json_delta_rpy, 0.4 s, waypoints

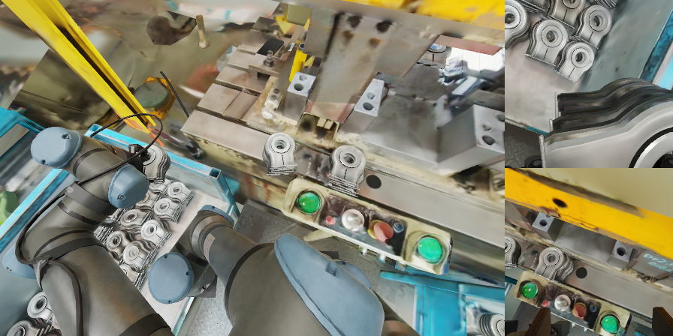R 154 -448 1013, 47 1 -88, 2 -100 0, 87. L 309 375 477, 27 4 -96, 95 14 27, 69. Camera 71 2 1055, 41 3 -91, 4 -100 -2

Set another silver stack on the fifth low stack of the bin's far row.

{"left": {"position": {"x": -32.5, "y": 180.6, "z": -52.5}, "rotation": {"roll": 0.3, "pitch": -0.1, "yaw": 20.1}, "grip": 0.33}}
